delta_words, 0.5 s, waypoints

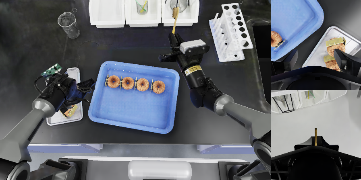R 90 612 423, -32 2 95, -92 -25 -31, 4. L -262 747 266, -10 98 18, -78 3 -63, 81. Camera 856, -6 93 36, 100 7 0

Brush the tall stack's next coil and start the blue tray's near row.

R left 52 down 41 near 32 tipnear 6 ccw 6 tipleft 5 close 4 L left 35 down 6 near 6 tipnear 1 ccw 12 tipleft 2 open 1
